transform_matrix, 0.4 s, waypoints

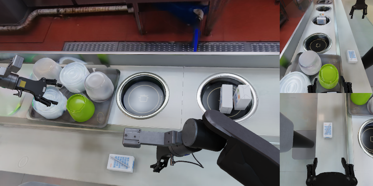R 254 -112 272, 1 47 -88, 100 -3 0, 69. L 455 283 277, 5 -73 -68, -100 -6 -1, 70. Camera 103 -189 961, 46 19 -87, 10 -98 -16
right matrix: 0.024 1.000 0.011 0.254 0.884 -0.027 0.466 -0.112 0.466 -0.002 -0.885 0.272; gripper: 0.069
left matrix: 0.035 -0.998 0.047 0.455 -0.677 -0.058 -0.734 0.283 0.735 -0.006 -0.678 0.277; gripper: 0.070

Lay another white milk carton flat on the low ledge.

right matrix: 0.044 0.999 -0.021 0.365 0.965 -0.037 0.259 -0.157 0.258 -0.031 -0.966 0.201; gripper: 0.070
left matrix: 0.035 -0.998 0.048 0.455 -0.676 -0.059 -0.735 0.283 0.736 -0.007 -0.677 0.277
